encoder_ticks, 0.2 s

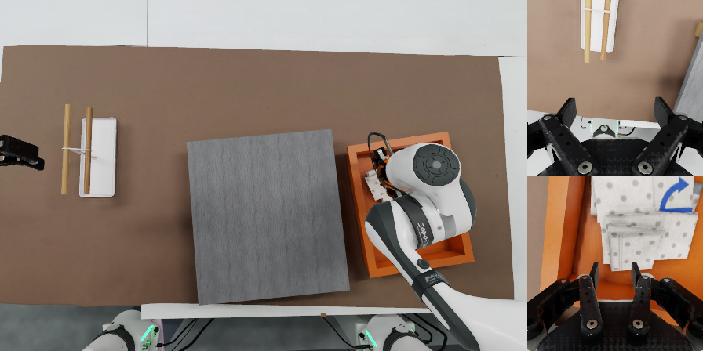R joints 3 -1 8 -132 -12 132 88, 505 -337 88, 4 -15 -99, -92 -38 2, 46. L joints -3 -4 0 -93 -2 79 -5, 485 447 352, -18 -5 -98, 15 -99 2, 88. Camera 433 -1 884, 9 -1 -100, 1 -100 1
2081,2037,2144,547,1910,3544,3053,46,2016,2002,2052,990,2025,2950,1988,88

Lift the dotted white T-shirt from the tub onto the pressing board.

2082,2035,2145,542,1895,3555,3070,46,2016,2002,2052,990,2025,2950,1988,88
